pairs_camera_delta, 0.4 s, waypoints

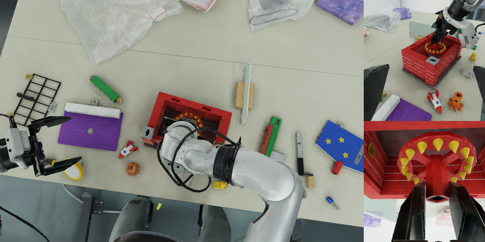R 15 7 761, 14 -25 96, -96 -28 7, 20. L -229 37 657, 94 -28 21, 33 91 -24, 82. Camera 837, 0 -24 -97

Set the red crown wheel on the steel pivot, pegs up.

R: position x=+1 y=+1 z=+12 rotation rx=+0.4 ry=+0.4 rz=+0.4 grip=-20 | L: position x=+0 y=+0 z=+0 rotation rx=+0.1 ry=+0.0 rz=-0.1 grip=+1
